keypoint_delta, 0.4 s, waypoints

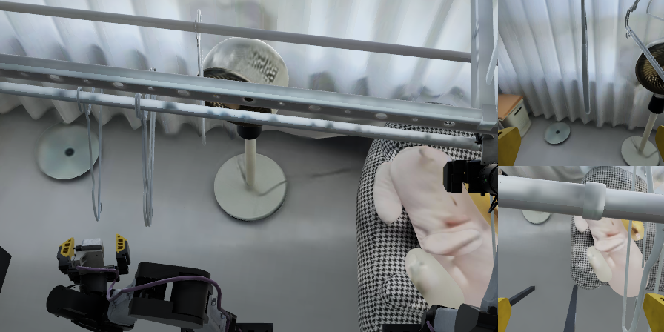R 458 1127 519, 1 88 48, 100 -1 0, 94. L -342 1314 444, -11 15 98, 99 6 11, 93. Camera 1445, 0 90 43, 100 0 0

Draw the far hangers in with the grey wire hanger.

done
